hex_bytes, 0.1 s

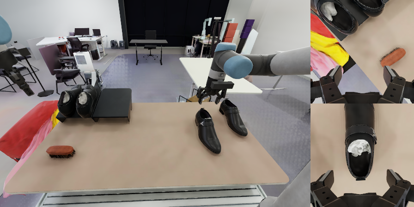R 301 397 561, 0 100 0, -100 0 -3, 85. L -530 258 449, 1 99 12, 79 7 -61, 66. Camera 573, 1 59 81, 100 -1 0

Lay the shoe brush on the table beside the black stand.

8008008008008008000008108AC95D7DA7E4955393
